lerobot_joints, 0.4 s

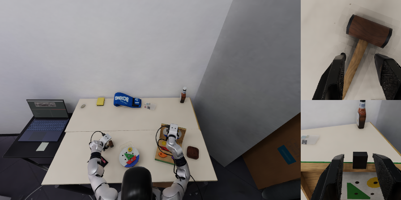R joints -49 -39 4 -6 63 51 -50, 435 -226 217, 93 -26 -25, -26 -96 2, 37. L joints -63 49 -44 59 -13 28 -55, 384 292 35, 39 -14 -91, -63 -76 -15, 35. Camera -62 -44 1023, 69 -2 -73, -3 -100 0
{"right_j1.pos": -49.4, "right_j2.pos": -39.4, "right_j3.pos": 4.5, "right_j4.pos": -6.5, "right_j5.pos": 62.9, "right_j6.pos": 50.7, "right_j7.pos": -50.2, "right_grip.pos": 45, "left_j1.pos": -63.1, "left_j2.pos": 48.7, "left_j3.pos": -43.6, "left_j4.pos": 58.5, "left_j5.pos": -12.7, "left_j6.pos": 27.6, "left_j7.pos": -54.8, "left_grip.pos": 43}

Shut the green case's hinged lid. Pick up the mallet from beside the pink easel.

{"right_j1.pos": -50.4, "right_j2.pos": -39.5, "right_j3.pos": 5.6, "right_j4.pos": -2.7, "right_j5.pos": 60.6, "right_j6.pos": 48.3, "right_j7.pos": -46.9, "right_grip.pos": 39, "left_j1.pos": -64.1, "left_j2.pos": 45.4, "left_j3.pos": -44.3, "left_j4.pos": 66.5, "left_j5.pos": -11.3, "left_j6.pos": 22.3, "left_j7.pos": -54.0, "left_grip.pos": 44}
